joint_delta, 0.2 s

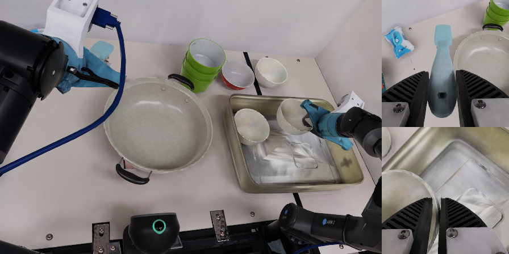R joints -32 71 -36 -1 25 20, 268 -445 106, 49 -30 -82, -71 -68 -18, 9. L joints -25 60 -69 2 61 -1, 273 175 301, 64 -26 -72, -38 -93 0, 30. Camera -107 193 734, 48 -35 -80, -18 -94 30

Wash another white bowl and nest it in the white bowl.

R505482485493518511491 L500500500500500500470
